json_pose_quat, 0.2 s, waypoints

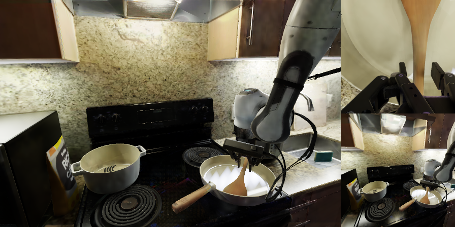R 422 -133 117, 9 -20 -98, 90 44 0, 41. Camera -4 434 534, 86 -44 -26, -46 -89 -3
{"arm": {"position": [0.422, -0.133, 0.117], "rotation": [0.093, 0.523, 0.845, -0.060], "gripper": 0.041}}

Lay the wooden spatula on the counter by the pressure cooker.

{"arm": {"position": [0.423, -0.135, 0.111], "rotation": [0.094, 0.523, 0.845, -0.060]}}
